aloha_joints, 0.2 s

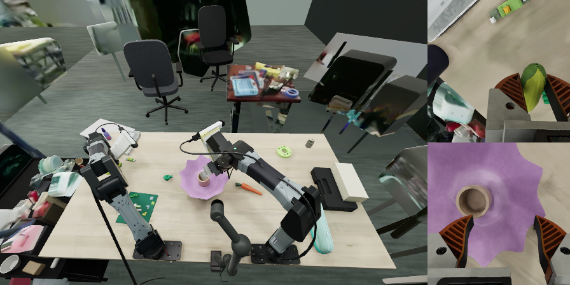R joints 42 92 90 -62 2 1, 295 5 205, 34 27 -90, 65 -76 2, 88. L joints 39 126 107 -56 -4 84, 375 567 70, 16 22 -96, -68 -68 -27, 33. Camera -130 -7 877, 66 3 -75, 3 -100 -1
[0.680, 2.199, 1.863, -0.977, -0.072, 1.467, 0.31, 0.733, 1.608, 1.574, -1.090, 0.039, 0.021, 0.81]

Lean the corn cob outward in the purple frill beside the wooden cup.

[0.631, 2.060, 1.785, -1.026, -0.025, 1.417, 0.26, 0.661, 1.443, 1.402, -1.017, 0.092, 0.044, 0.78]
